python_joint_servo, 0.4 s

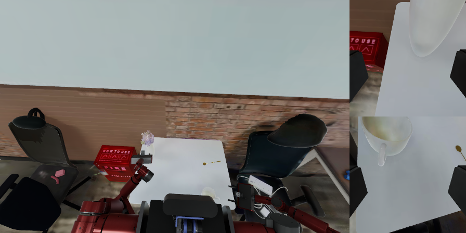R joints 128 -7 8 115 -53 20 -101, 258 -351 126, 31 67 -67, 95 -17 27, 78. L joints -100 -97 138 -116 32 100 -40, 493 309 164, 67 10 -74, 10 -99 -4, 78. Camera -52 46 1213, 69 2 -72, 5 -100 1
right.servo_j([2.232, -0.117, 0.145, 2.005, -0.930, 0.355, -1.765])
right.gripper.move(0.078)
left.servo_j([-1.741, -1.684, 2.408, -2.031, 0.559, 1.746, -0.701])
left.gripper.move(0.078)

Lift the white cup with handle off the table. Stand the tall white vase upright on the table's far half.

right.servo_j([2.468, -0.273, 0.133, 1.885, -1.093, 0.709, -1.634])
left.servo_j([-1.611, -1.641, 2.510, -2.002, 0.802, 1.531, -0.847])
left.gripper.move(0.077)
